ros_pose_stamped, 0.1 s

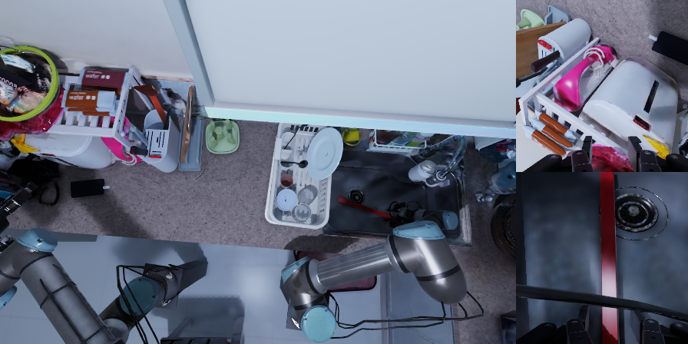R 453 -690 18, 8 42 -91, 98 -20 0, 47. L 284 628 633, 78 1 -62, -37 81 -46, 41. Camera 231 -67 1472, 23 3 -97, 14 -99 0
right_pose: {position: {x: 0.4530, y: -0.6902, z: 0.0181}, orientation: {x: -0.756, y: -0.618, z: -0.167, w: 0.139}}
right_gripper: {position: 0.0474}
left_pose: {position: {x: 0.2836, y: 0.6278, z: 0.6334}, orientation: {x: -0.280, y: 0.856, z: -0.131, w: 0.414}}
left_gripper: {position: 0.0415}

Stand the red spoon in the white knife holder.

right_pose: {position: {x: 0.4529, y: -0.6901, z: 0.0160}, orientation: {x: -0.755, y: -0.619, z: -0.168, w: 0.139}}
right_gripper: {position: 0.0071}
left_pose: {position: {x: 0.2836, y: 0.6278, z: 0.6331}, orientation: {x: -0.279, y: 0.856, z: -0.131, w: 0.414}}
left_gripper: {position: 0.0407}
